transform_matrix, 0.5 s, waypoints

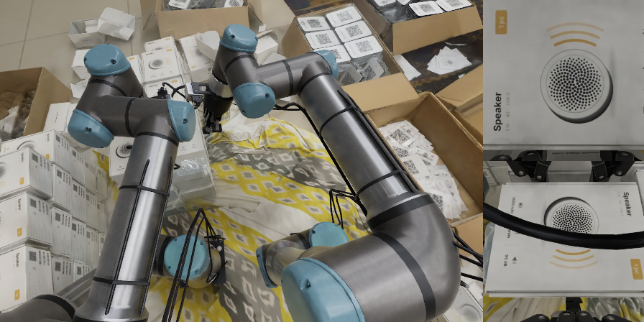R 340 120 329, -6 36 -93, 99 16 -1, 0. L 315 267 320, 0 -2 -100, -99 -16 0, 56. Camera -111 41 973, 46 -2 -89, -9 -100 -2
right matrix: -0.142 0.988 -0.065 0.340 0.920 0.156 0.359 0.120 0.365 -0.009 -0.931 0.329; gripper: 0.000
left matrix: 0.160 -0.987 0.000 0.315 -0.987 -0.160 -0.020 0.267 0.019 0.003 -1.000 0.320; gripper: 0.056

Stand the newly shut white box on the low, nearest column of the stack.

right matrix: -0.147 0.987 -0.067 0.342 0.916 0.161 0.369 0.127 0.374 -0.007 -0.927 0.312
left matrix: 0.159 -0.987 0.001 0.319 -0.987 -0.159 -0.032 0.265 0.031 0.004 -0.999 0.304
